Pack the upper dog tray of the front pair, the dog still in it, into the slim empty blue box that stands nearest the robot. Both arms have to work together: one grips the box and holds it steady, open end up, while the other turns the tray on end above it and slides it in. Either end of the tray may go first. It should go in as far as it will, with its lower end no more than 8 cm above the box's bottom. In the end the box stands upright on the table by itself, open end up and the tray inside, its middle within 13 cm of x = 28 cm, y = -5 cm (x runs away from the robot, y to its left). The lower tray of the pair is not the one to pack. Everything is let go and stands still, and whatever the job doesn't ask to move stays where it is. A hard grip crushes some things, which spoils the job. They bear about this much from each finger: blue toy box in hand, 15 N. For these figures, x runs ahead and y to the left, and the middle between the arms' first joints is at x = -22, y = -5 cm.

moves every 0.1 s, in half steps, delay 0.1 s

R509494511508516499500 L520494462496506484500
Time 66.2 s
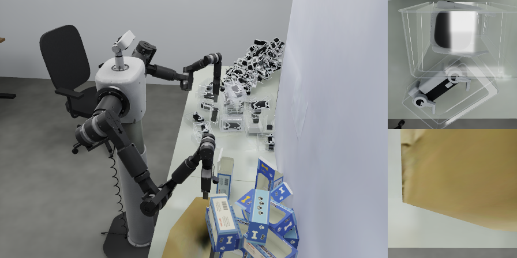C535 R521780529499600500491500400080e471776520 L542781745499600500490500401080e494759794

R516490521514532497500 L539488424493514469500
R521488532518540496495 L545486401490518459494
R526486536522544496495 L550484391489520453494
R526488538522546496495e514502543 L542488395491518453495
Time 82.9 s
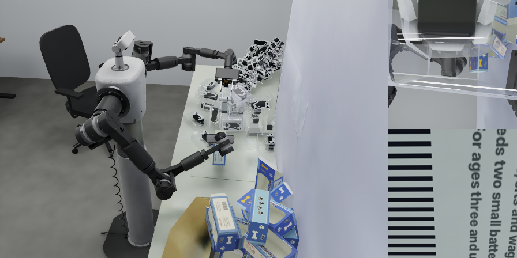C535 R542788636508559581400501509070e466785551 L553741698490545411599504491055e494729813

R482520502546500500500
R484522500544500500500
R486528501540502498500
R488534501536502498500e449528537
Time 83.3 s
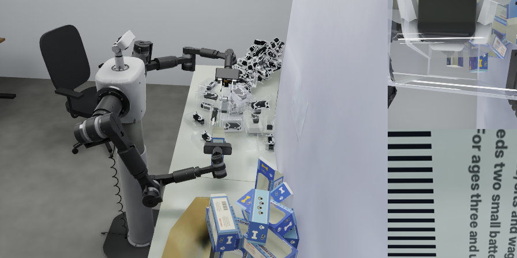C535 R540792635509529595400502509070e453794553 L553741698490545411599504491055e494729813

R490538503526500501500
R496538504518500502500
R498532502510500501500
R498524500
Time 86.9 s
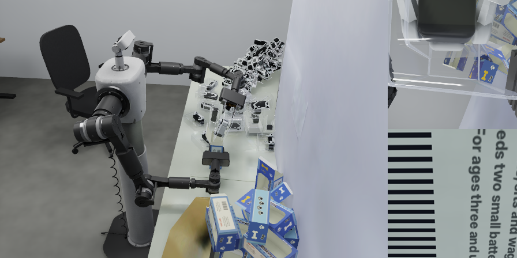C535 R539801635509514599400500509069e447798558 L554752649475538411592537490054e513733776

L504528498502500498490
L494526501501500490490
L482524502500500484490
L468526503498500478490
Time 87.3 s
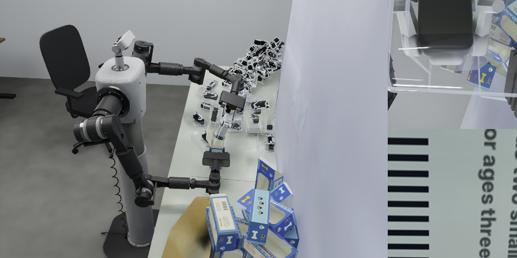C535 R539801635510514599400500510069e447798558 L552757648478540411594531490054e512736778

L460530506497500472490
L455540508497502472490
L453546509497502472490
L463564508500500480490
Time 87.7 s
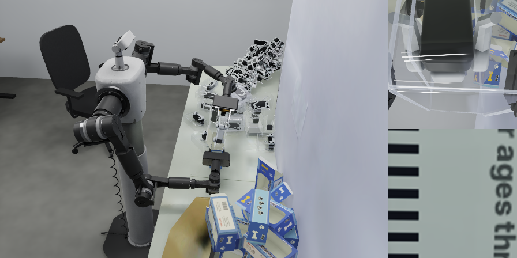C535 R539801635510514599400500510069e447798558 L545764648487541410599508490053e508740785

L471580507501500488490
L482584504
L490584501
L500500500500500500490
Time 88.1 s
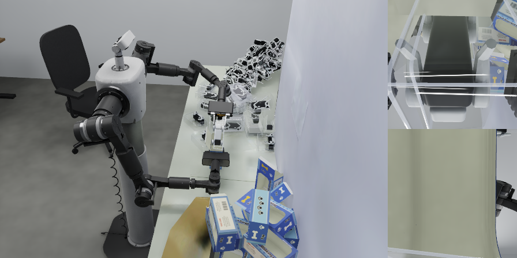C535 R539801635510514599400500510069e447798558 L542774649490541409599502490054e504745789

L500500500500500500490
L500498496499502494490
L500492498
hold
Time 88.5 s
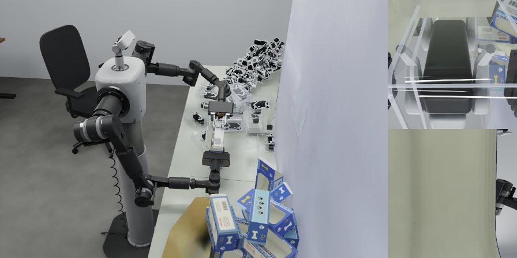C535 R539801635510514599400500510069e447798558 L542770649490542410599500489054e504744789

hold
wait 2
L500484500
L500466500
L500446502502502500490
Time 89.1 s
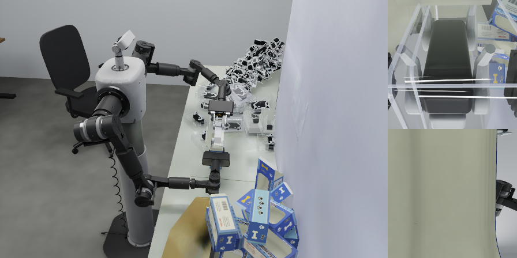C535 R539801635510514599400500510069e447798558 L542767649490542410599501489054e506741789

L502434504504502502490
R501500508492500501500 L506428503514502503490
R502500516486500501500 L509428505525504506490
R502500520482500500500 L516436500533506507490
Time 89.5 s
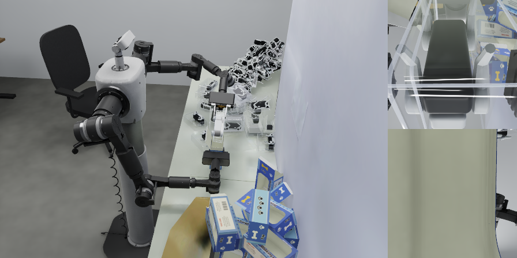C535 R539801637509519598400500510069e448798558 L542753651486551415599507487054e511727786

R502502524480500500500 L520448496537506506490
R502504524480498500500 L520462494537506506490
R502506520482498502500 L518470494539506508490
R502504516486500501500 L514476495539506508490
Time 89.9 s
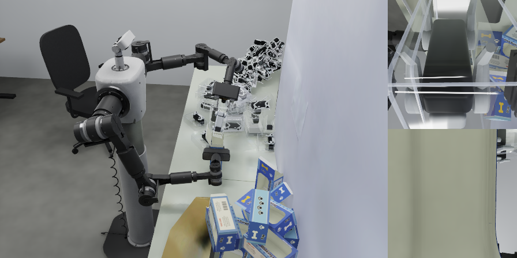C535 R539803641509534594400500509069e450796557 L545746651477571434597519486054e517707772

R501506514490500501500 L511480493537506508490
R501504508 L512486495539506510490
L510490495539506510490
L510492495533506509490
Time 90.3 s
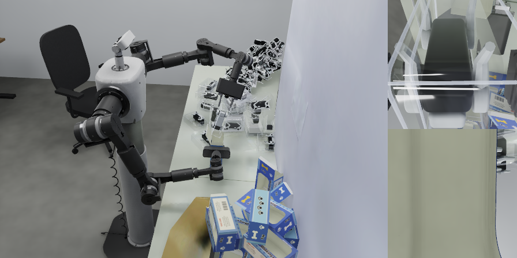C535 R540803643509538592400500509069e452795558 L547742652467585458594531489054e519694751

L513498493529506505490
L509518491516502502490
L505534489
L502522498
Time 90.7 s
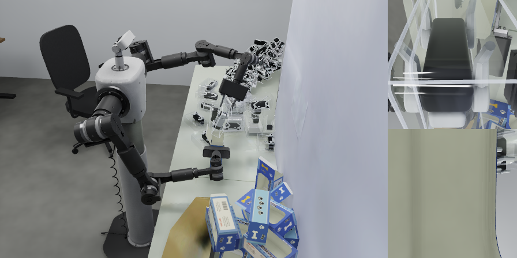C535 R540803643509538592400500509069e452795558 L549744650465589470594534491054e518691735

L500506500
hold
hold
hold
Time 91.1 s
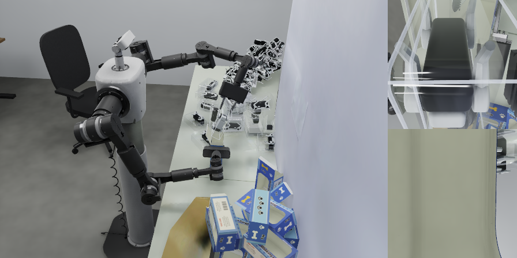C535 R540803643509538592400500509069e452795558 L549746650464588470593535491054e518692735

L502502500
L502504500
L502504500498502500490
L504502502
L504502502
